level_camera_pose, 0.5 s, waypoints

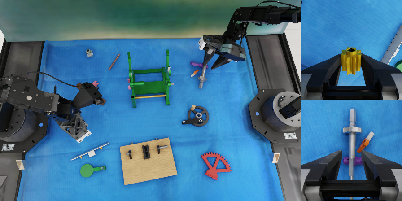R 229 708 420, -32 89 -33, -95 -27 18, 31. L -249 706 180, 1 100 0, 65 -1 -76, 27. Camera 771, 0 93 36, 100 0 0
R557677355468589467405473518031 L438676295501600500565499424027

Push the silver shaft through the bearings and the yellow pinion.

R554686352468589467406474521031 L438676295501600500565499424015
